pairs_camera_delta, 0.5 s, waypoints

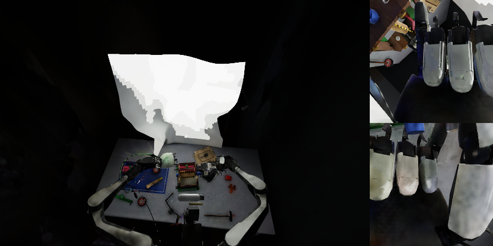R 108 329 1205, -55 -28 79, -1 -94 -34, 18, tips 44 94 68, 46 49 74, 26 76 6, 41 75 -7, 54 72 -21. L -124 275 1148, 11 69 72, 96 -27 11, 75, tips 41 -121 71, 42 -21 75, 25 -71 7, 30 -78 -18, 50 -69 -22. Camera 1209, 1 -64 -77

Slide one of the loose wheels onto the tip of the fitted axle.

R: position x=+0 y=+0 z=+0 rotation rx=-0.1 ry=+0.0 rz=-0.1 grip=-18 thumb thumb_x=+0 thumb_y=+0 thumb_z=+0 | L: position x=-91 y=+51 z=+81 rotation rx=-5.8 ry=-7.0 rz=-2.7 grip=+5 thumb thumb_x=+0 thumb_y=+0 thumb_z=+0 index index_x=+0 index_y=+0 index_z=+0
